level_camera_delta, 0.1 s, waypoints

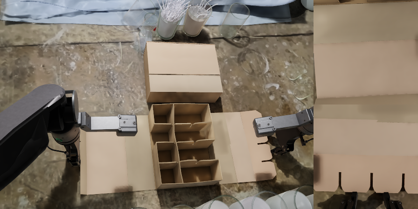R 484 838 306, -10 99 -1, -10 0 99, 43. L -62 836 252, 9 100 1, 11 0 -99, 45. Camera 859, 16 89 43, 99 -17 0

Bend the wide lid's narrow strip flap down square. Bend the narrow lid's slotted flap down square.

R499499500500500501499 L509498502501501498499
